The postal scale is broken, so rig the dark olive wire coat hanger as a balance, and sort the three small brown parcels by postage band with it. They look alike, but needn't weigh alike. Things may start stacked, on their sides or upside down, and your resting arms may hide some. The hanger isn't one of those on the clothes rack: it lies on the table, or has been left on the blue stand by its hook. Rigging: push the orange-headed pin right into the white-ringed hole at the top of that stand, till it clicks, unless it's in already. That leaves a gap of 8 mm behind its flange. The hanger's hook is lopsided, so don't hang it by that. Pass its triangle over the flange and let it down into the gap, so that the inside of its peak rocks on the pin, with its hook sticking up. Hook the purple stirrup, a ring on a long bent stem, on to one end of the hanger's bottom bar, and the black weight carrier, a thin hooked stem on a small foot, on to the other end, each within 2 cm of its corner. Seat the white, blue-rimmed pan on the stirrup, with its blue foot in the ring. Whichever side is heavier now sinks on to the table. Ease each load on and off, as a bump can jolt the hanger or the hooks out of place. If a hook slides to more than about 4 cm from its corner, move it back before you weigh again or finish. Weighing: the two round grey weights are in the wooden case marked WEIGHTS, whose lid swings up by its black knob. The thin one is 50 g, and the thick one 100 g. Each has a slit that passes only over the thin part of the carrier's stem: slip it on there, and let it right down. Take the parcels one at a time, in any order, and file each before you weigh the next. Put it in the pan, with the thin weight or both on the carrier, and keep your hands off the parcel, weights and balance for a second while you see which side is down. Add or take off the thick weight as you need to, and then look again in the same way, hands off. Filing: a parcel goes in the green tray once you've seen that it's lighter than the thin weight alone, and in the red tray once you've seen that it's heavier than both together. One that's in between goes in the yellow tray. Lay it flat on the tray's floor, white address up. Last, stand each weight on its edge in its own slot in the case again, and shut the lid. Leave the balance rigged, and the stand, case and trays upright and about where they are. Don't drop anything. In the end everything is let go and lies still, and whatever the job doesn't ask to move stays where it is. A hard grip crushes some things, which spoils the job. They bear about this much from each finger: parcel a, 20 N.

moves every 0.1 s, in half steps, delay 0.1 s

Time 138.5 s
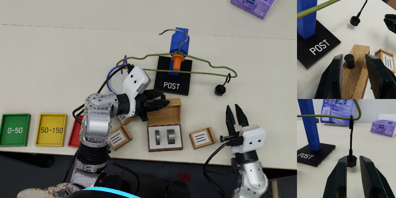C569 R547657308484500599599499516016e530653222 L506657313586543528545464418029e461650261

L504496501
hold
hold
hold
hold
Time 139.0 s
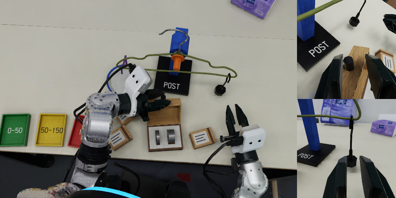C569 R547657308484500599599499516016e531653222 L507656313586543528545466417029e461650261

hold
R491472496494496493535 L486494496
R482444495490490486535 L473488491
R475420493486486481522 L463482488
R480446495490492488505 L473488491
R480446495488492489500 L465490487498496499500
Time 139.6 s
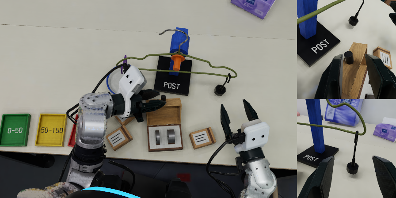C569 R545649307480507598597493521050e534652221 L503654312586543528544466417029e458651262

R480436495488490487500 L454490484498492499500
R477418494485488484500 L441488482500490500500
R483446492489492491500 L459490489500492500500
R483450490487492489500 L450492485500488500500
R481444491484490486500 L434494481498484501500
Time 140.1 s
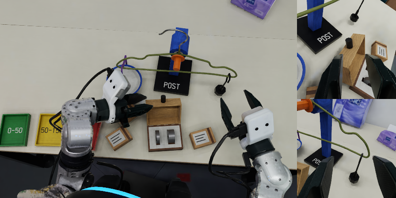C569 R540635306474517595594485529050e543649226 L495652308585543530547466419029e451652260

R479432491484488482500 L421492479500480500500e442506471
R478462488480488483500 L421488479500478500500
R479486485478488481500 L424486474501480496500
R478496490478488481500 L425488478501482498500
R479504491480488483500 L421488492499480498500
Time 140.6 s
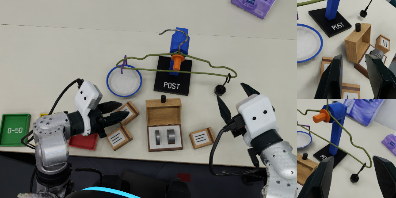C569 R535625305467532589587474541050e554639236 L479650303580544541557466426029e442652255

R481512491480488483500 L416486503500478500500
R485514492485492484500 L423490507500478500500
R484514494485490484500 L424492520500478500500
R482518495485490484500 L423492530500476500500e460484499
R486520496484490482500 L423494537498476501500e457482502
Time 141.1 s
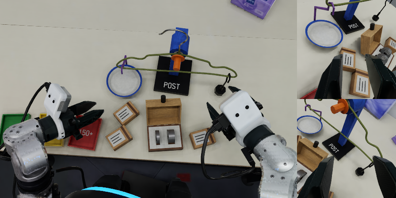C569 R530627302464548580578469554050e559632241 L464648305573543553567466434029e435651252

R484524494484490482500e516464512 L425492536498478499500
R484524494484490480500e515460516 L422492539497476497500
R482522495482490482500 L422492539498476499500
R480526495479488479500 L446494524500484500500
R479532493476486476500 L472498510500492500500
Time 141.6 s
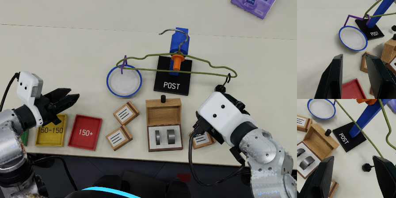C569 R524632300464563569566464566050e561624245 L450646313565543563576465445029e429648254

R477536492475486472500 L486500502
R474540491473486470500 L488500501
R474540489473484470500 L489500499e485494492
R473542487471484471500 L489498499e485494490
R474540489473484470500 L493498498
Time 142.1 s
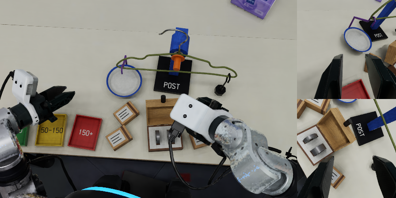C569 R517640297471581552545464581050e559613254 L448646314563543564577466447029e428647254

R472538489473484470500 L496498501
R473538491475486470500 L496502501
R473536493475486470500
R475534493475486470500
R474532497477486469500
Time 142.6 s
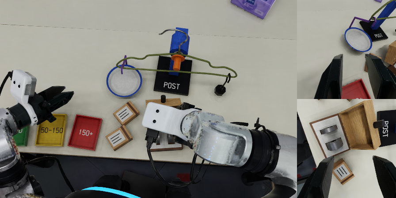C569 R510649293486594530523474594050e550603265 L447646314563543564578465447029e427646254

R473530501479486471500
R473528506481486470500e423452530
R486516510491494482500e449458517
R485514506489494484500
R484516501487494485500
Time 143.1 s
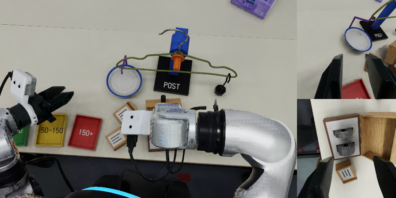C569 R505656291504599514505486599050e536596272 L447646314563543564578465447029e427646253

R475512507489490484500
R486504516497498490500
R488500518500498494500
R486498516500498494500
R484498515500496492500e461482501
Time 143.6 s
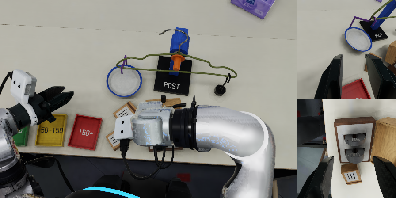C569 R502660288514599503498497600050e527594274 L447646314563543564578465447029e427646253

R484498515500496492500e460482499
R485500513498496492500
R484504509496498495500
R487498514
R491492521506502500500
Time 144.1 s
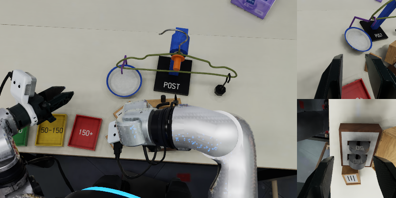C569 R499662287520598498493503600050e520593274 L447646314563543564578465447029e427646253

R493488521509502502500
R493488519509500502500
R493488519509500502500
R493488519509500502500
R494490514507502502500
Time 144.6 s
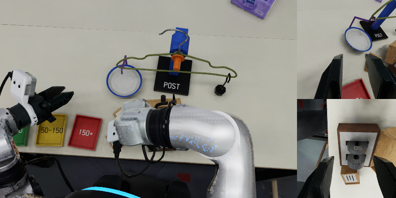C569 R499662288521598499493503600050e519593274 L447646314563543564578465447029e427646253

R496494509
R497496505
hold
hold
hold
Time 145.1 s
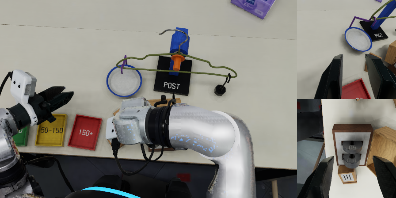C569 R499661290520598501493500600050e519592274 L447646314563543564578465447029e427646253

hold
R504516501
R507530502
R508538500499502498500
R508532500
R508526500
R508522500
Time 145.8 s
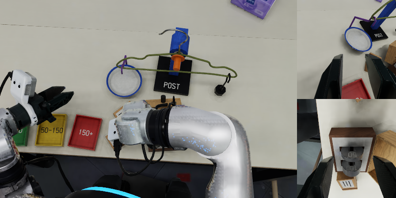C569 R499666290521598502494499600050e519596275 L447646314563543564578465447029e427646253

R506520498
R506520498
R506520498
R505520496
R503514497
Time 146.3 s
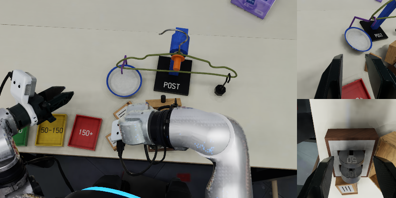C569 R500669291521598502495499600050e519599275 L447646314563543564578465447029e427646253

R501508496
R501506496498500499493
R501504496498500499493
R503504495498500499486
R503504495498500501486
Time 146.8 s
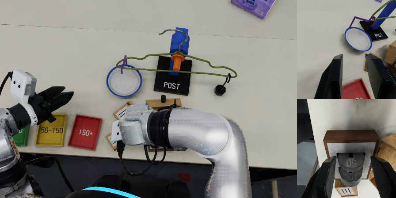C569 R500670291521598502494499600042e519600275 L447646314563543564578465447029e427646253

R501504498498500501486
R500502500500500500486
R500502500500500500493
R502502499500500500493
R500502500500500500493
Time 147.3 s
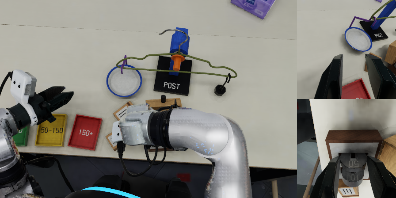C569 R501671290521598501495500600034e519600275 L447646314563543564578465447029e427646253

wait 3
R501498502502498499490
R501494504502496499490
R499492504502494499490
R500488506502494499490
R499476504504488499490
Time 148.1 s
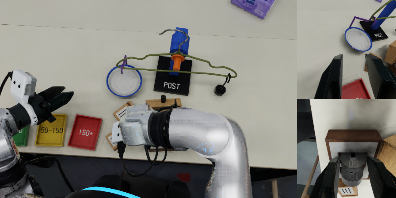C569 R501670290521598502493500600034e519599275 L447646314563543564578465447029e427646253

R499466502505482496490
R500442500508476498490
R500424500510474499490
R508442500513490509490
R514472498512504520490
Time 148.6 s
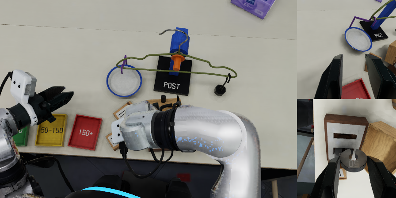C569 R502661292522597511481493598034e521591274 L447646314563543564578465447029e427646253

R523494500514518527490
R525498501515520531490
R521498502518522532490
R522496504518522534490
R518496505518522534490
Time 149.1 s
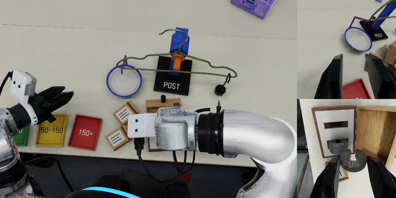C569 R508659294504597523498477597034e538593270 L447646314563543564578465447029e427646253

R519494507520520534490
R514494506520520534490
R515492508521520536490
R513492509521520536490
R513490511521520536490
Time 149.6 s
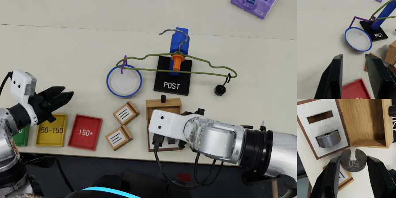C569 R516660296488592537523466591034e554600261 L447646314563543564578465447029e427646253

R512490513523518537490
R513488515523518537490
R514486519525518537490
R512484520525520537490
R514484519527520536490
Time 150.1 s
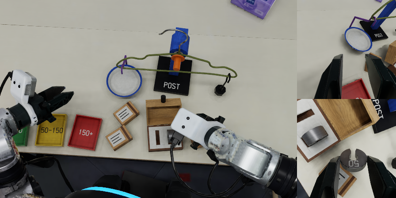C569 R522661297476583550546464581034e564604249 L447646314563543564578465447029e427646253

R516484518527520536490
R518482520527520536490
R521482523526522534490
R521482523526522534490
R523482523526524534490
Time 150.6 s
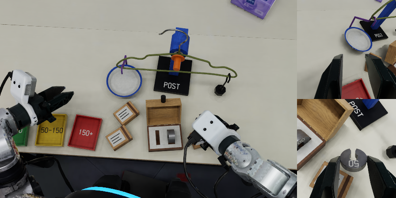C569 R528661300469566569571468563034e568608237 L447646314563543564578465447029e427646253

R527482521527524536490
R527480521527524536490
R529480521526522534490
R527480521526522532490
R524480520523520531490
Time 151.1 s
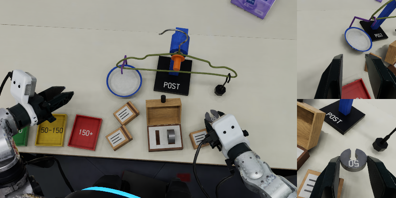C569 R535661302470546583588479543034e568613231 L447646314563543564578465447029e427646253

R524482520521520529490
R523484521518518526490
R522486519515518525490
R523486529514514521490
R523486535511512518490e491528505
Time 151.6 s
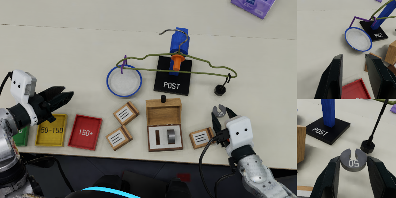C569 R540660306475531592595490529034e567619230 L447646314563543564578465447029e427646253

R521488536510508514490e491526507
R519488530507508510490
R516488527507506509490
R510488522507504509490
R510486522507504509490
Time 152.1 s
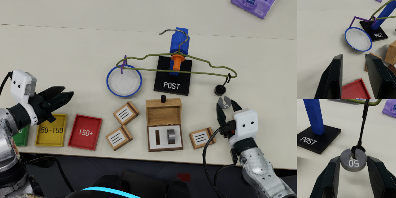C569 R543661311479526594597495523034e566623231 L447646314563543564578465447029e427646253

R510484522507504509490
R509484523507504509490
R506484519506504507490
R504486513505502505490
R502486508504500505490
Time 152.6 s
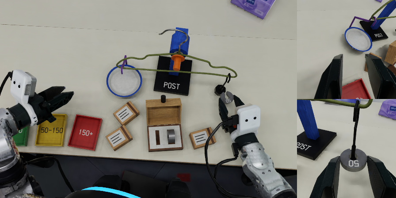C569 R545661315480524595598498521034e564625233 L447646314563543564578465447029e427646253

R500486506504500505490
R497484505504500505490
R500484506
R497486505
R499490502
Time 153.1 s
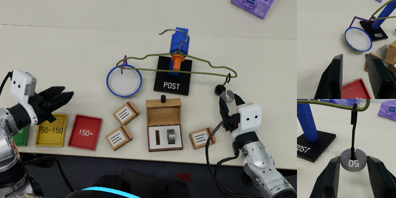C569 R545660316481523595598499520034e564625233 L447646314563543564578465447029e427646253

R498494501
hold
hold
hold
R499498511
R498498521
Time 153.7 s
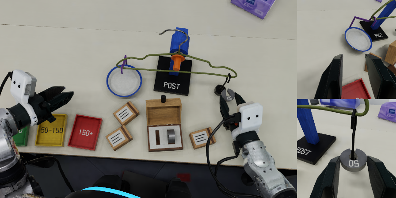C569 R545659316480522596598500520034e564625233 L447646314563543564578465447029e427646253

R498502530
R500506529
R501506525
R502506514
R501506512
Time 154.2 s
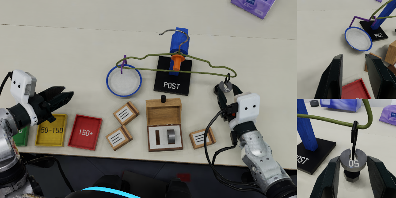C569 R544658322479521596598500521034e563626238 L447646314563543564578465447029e427646253

R500504515
R499504519
R501504516
R501504516
R501504510
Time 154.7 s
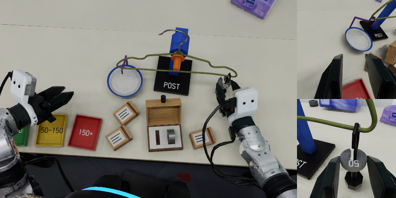C569 R543658324480521596598500521034e562627240 L447646314563543564578465447029e427646253

R502504506
R503504503
hold
hold
hold
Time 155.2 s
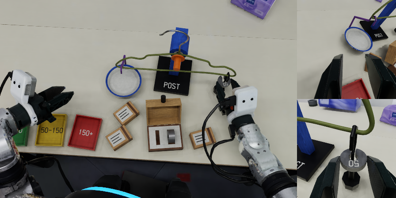C569 R544659326480522596598500521034e561627241 L447646314563543564578465447029e427646253

hold
hold
hold
hold
R499516498
R501534496
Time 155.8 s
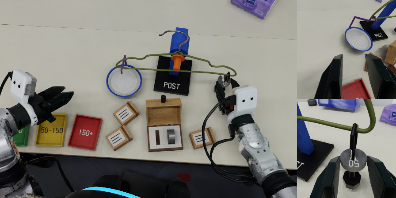C569 R544659326480522596598500520034e561628241 L447646314563543564578465447029e427646253

R502546493
R504550491
R502538491
R498530492
R492528494
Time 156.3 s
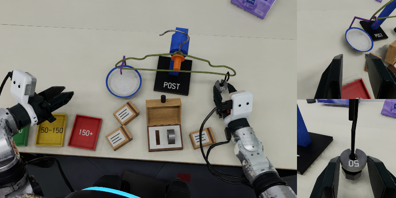C569 R544666326481521596598501520034e557633242 L447646314563543564578465447029e427646253

R488526495
R492520494
R494520493
R490522493
R486524494
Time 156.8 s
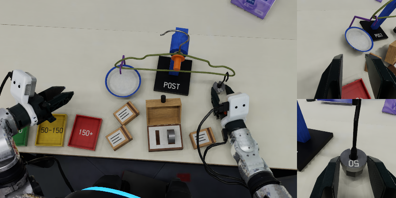C569 R543669326481521596598501519034e555635243 L447646314563543564578465447029e427646253

R488522493
R490518493
R494514493
R496512493
R496512493499498498526
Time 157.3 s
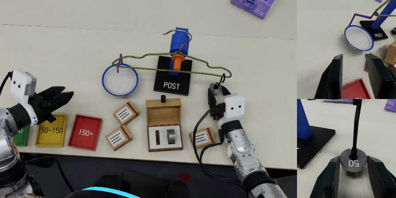C569 R541671326481521596598501519034e554636244 L447646314563543564578465447029e427646253

R494510493499498498526
R494510493499498498519
R496508493
R498506494
R499504498
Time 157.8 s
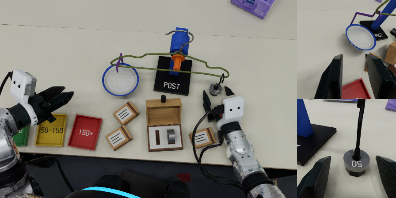C569 R541672325480521596598500520058e553637243 L447646314563543564578465447029e427646253

hold
hold
hold
hold
hold
R503496482 L515516479502508508539
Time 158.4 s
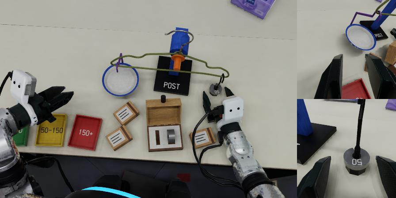C569 R541672325480521596598500520058e553637243 L447646314563543564578465447029e427646253

R509492464 L530532458505518517539
R506488457 L538536452508522521526
R508476454 L542534451510524522507
R512466449 L544536450511524524500
R515464450 L540534451510524522500
